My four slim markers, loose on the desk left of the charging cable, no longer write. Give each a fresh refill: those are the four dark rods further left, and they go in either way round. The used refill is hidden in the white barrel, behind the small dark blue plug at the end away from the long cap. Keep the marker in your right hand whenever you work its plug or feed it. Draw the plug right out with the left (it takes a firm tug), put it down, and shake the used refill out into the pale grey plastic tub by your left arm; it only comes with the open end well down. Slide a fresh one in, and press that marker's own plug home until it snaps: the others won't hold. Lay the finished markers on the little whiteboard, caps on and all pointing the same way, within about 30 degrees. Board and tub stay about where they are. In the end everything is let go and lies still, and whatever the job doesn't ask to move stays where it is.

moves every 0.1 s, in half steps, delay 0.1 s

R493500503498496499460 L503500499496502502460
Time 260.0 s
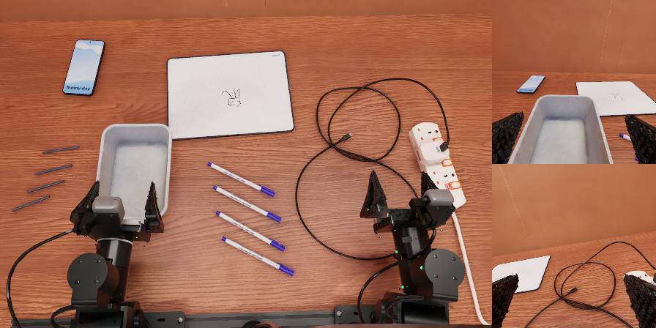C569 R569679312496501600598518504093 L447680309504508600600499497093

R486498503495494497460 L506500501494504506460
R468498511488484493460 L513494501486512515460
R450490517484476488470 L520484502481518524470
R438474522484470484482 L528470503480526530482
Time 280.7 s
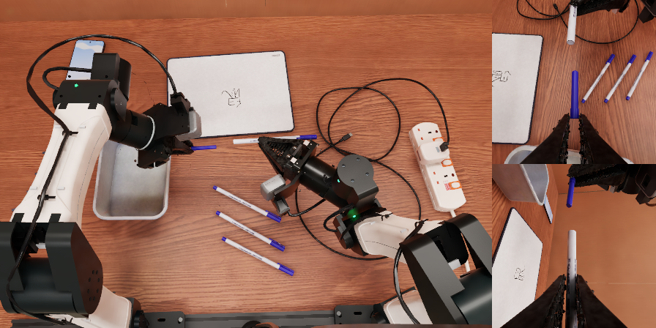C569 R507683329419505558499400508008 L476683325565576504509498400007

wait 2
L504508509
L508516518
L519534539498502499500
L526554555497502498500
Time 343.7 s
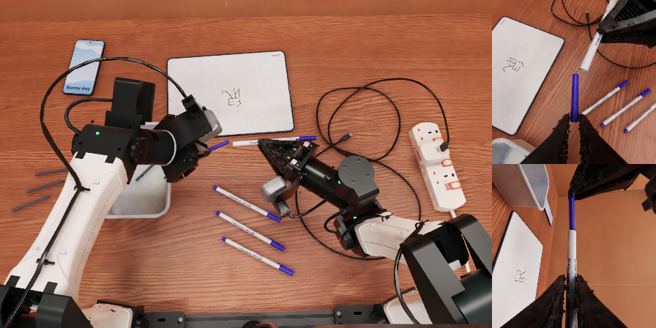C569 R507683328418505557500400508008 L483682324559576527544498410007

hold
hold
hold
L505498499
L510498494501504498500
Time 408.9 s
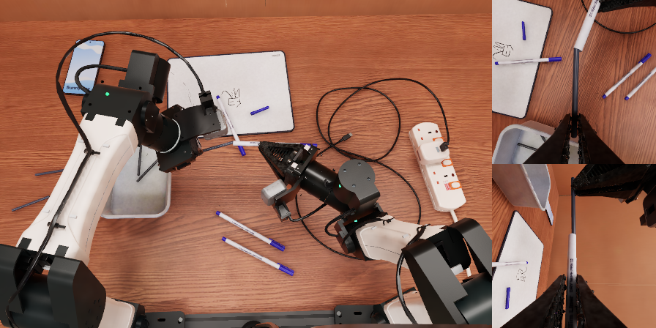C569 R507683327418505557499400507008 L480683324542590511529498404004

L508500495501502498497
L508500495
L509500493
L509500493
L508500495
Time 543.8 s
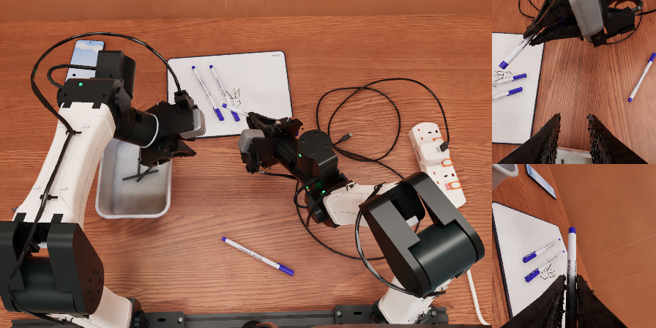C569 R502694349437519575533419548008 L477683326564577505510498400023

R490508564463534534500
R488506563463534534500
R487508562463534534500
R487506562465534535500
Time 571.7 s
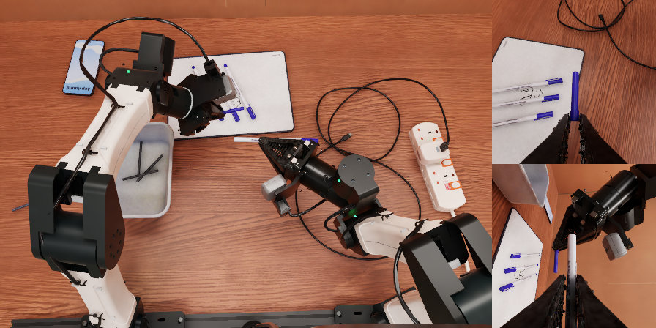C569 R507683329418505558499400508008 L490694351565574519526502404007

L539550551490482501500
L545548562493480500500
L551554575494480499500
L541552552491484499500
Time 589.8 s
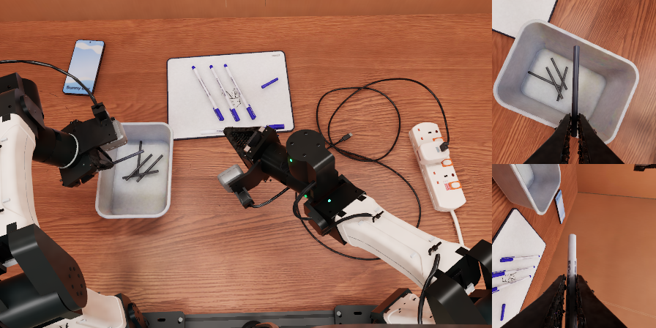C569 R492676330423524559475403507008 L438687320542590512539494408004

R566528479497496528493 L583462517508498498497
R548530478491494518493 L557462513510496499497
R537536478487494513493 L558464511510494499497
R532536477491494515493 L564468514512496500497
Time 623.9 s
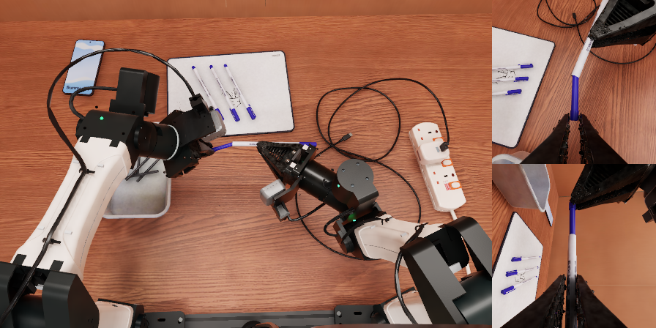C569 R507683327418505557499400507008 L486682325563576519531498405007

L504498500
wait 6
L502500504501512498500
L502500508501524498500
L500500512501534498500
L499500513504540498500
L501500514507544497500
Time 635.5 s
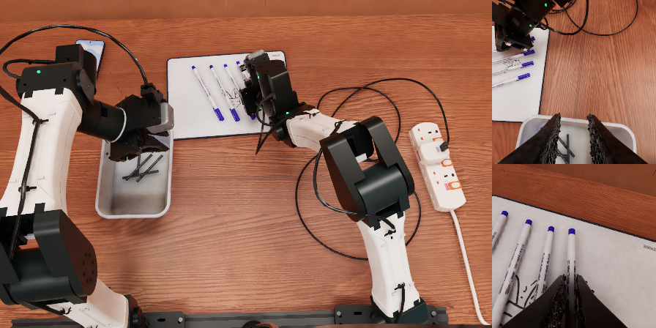C569 R502720386464556574590499544008 L465679327564577505509499400023

R511522502495504501500
R511516502
R511516502
R511516502
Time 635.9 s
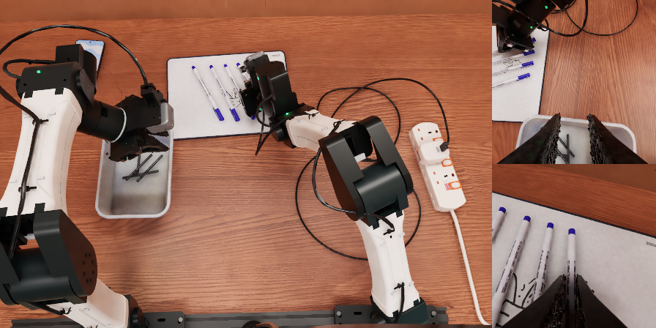C569 R502722385464557574590499544008 L465679327564577505509499400023

R511516502
R506510501
R502504501
R500504500
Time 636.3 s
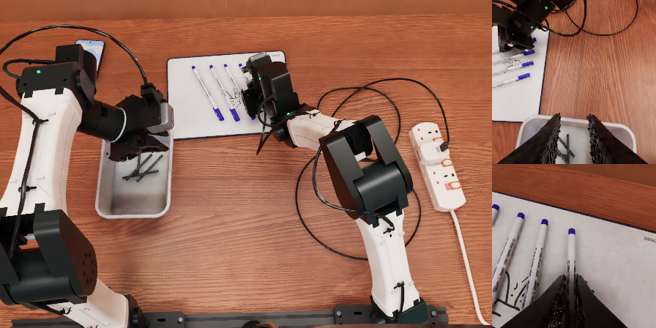C569 R503723386465557574590500543008 L465679327564577505509499400023

R500504500
R500504500
R500504500
R500504500
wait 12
R501502498500500500521
R501502498500500500521
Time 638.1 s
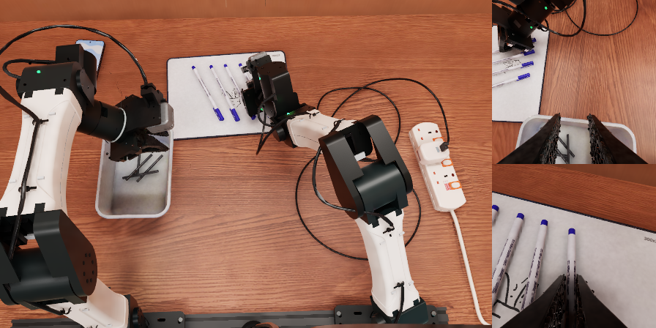C569 R503723386465557574591500542012 L465679327564577505509499400023

R500498500500500500512
hold
R497496498
R498498496
R498486499504500500500
R497474501
R496438502511500504500
R494404506516500507500
R497362505524500510500
R500322504531500514500
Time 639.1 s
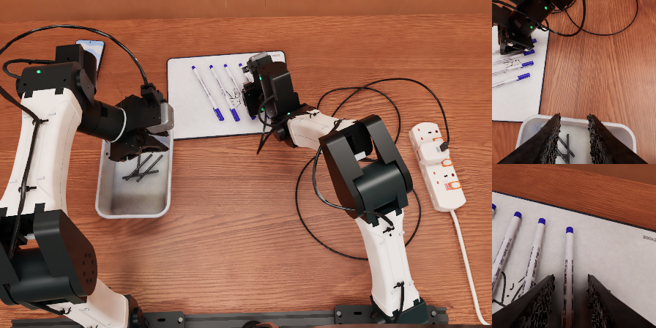C569 R503722386465557574591500542028 L465679327564577505509499400023

R497340505528500512540
R513354487526500511540
R530374465520500510521
R546390446516500507500
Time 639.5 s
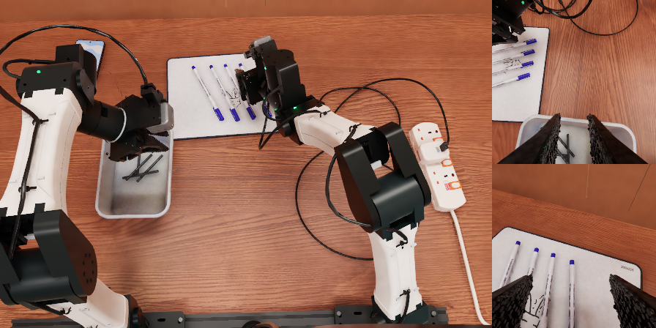C569 R504705385463549579591500542067 L465679327564577505509499400023

R553390446516500507500
R544404454518498506500
R541416450516496505500
R544424442512496503500
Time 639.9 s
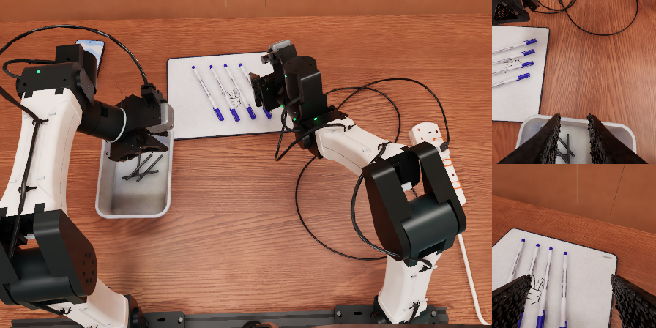C569 R512696377464546581592501540069 L465679327564577505509499400023

R541430447512496503500
R541424447514496504500
R538432448512496503500
R535438449511496502500
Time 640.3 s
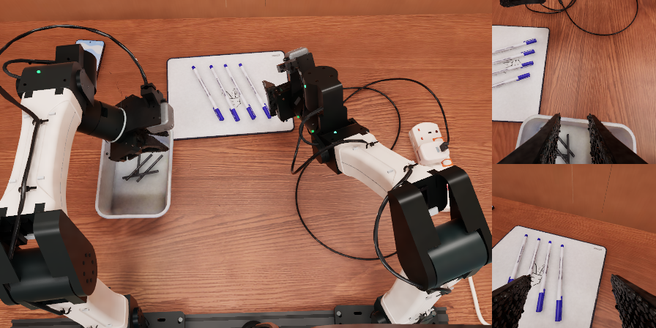C569 R519691369464545581592501540069 L465679327564577505509499400023

R525444461511496502500
R521450468511496502500
R518456469511496502500
R517458471509496501500
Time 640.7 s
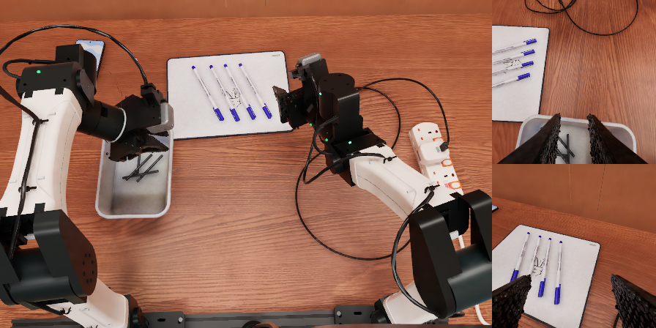C569 R524688364464545582592502540069 L465679327564577505509499400023

R515458474511496502500
R513456478511496502500
R512460479511496502500
R511460478511496502500
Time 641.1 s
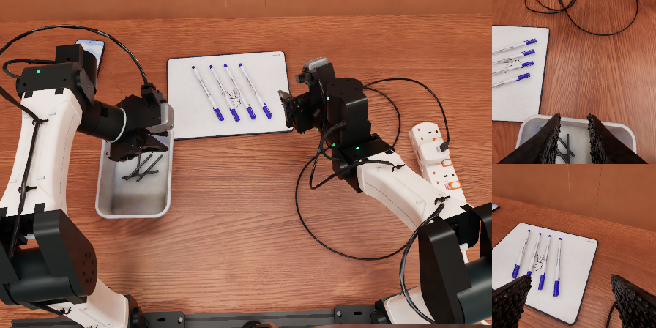C569 R526686361463545582592502540069 L465679327564577505509499400023

R512462477509496501500
R511462478509496501500
R506462485511496502500
R504466489511496502500
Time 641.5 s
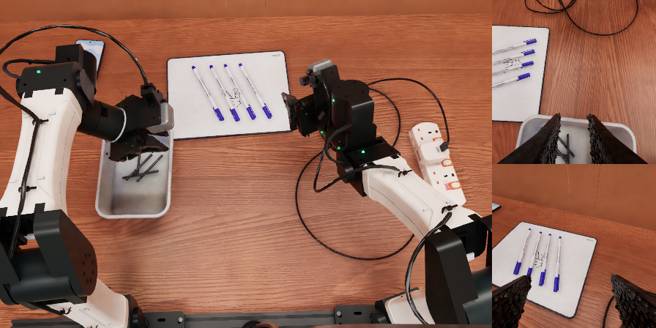C569 R527685359463545581591502540069 L465679327564577505509499400023

R504470489509496501500
R503470490511496502500
R502468489511496502500
R500470493509498501500
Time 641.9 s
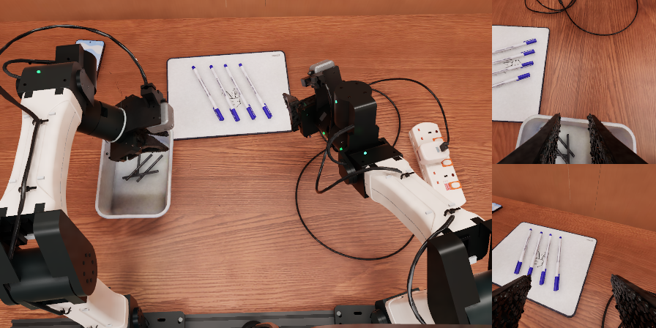C569 R528685358462544581591502541069 L465679327564577505509499400023

R499478497507498500500
R500492500
hold
hold
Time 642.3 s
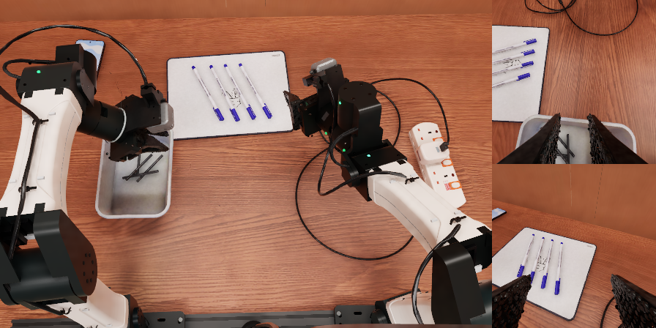C569 R528681358461541583591500542069 L465679327564577505509499400023

hold
hold
hold
hold
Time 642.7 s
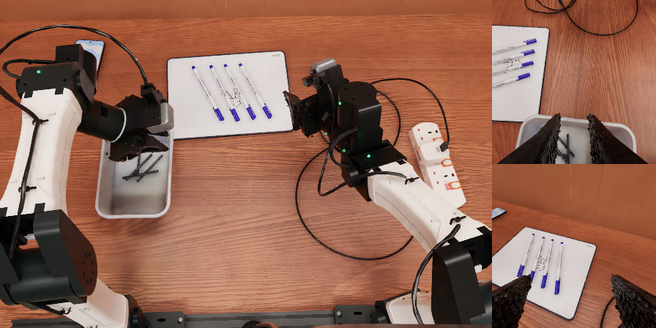C569 R528681358461541583591500542069 L465679327564577505509499400023

hold
hold
hold
hold
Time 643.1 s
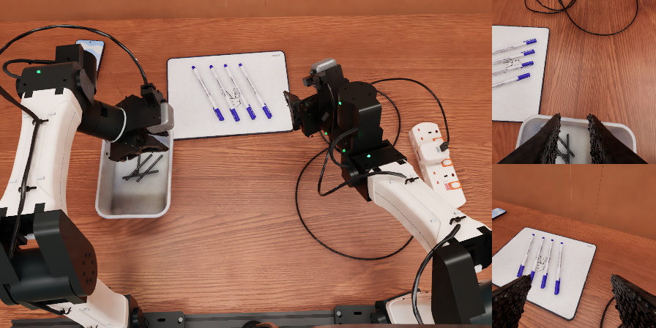C569 R528681358461541583591500542069 L465679327564577505509499400023

hold
hold
hold
hold
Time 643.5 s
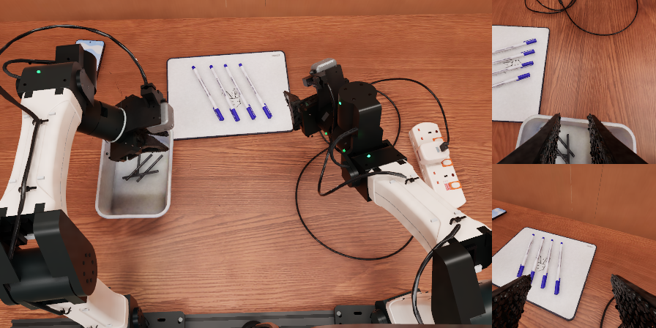C569 R528681358461541583591500542069 L465679327564577505509499400023

done
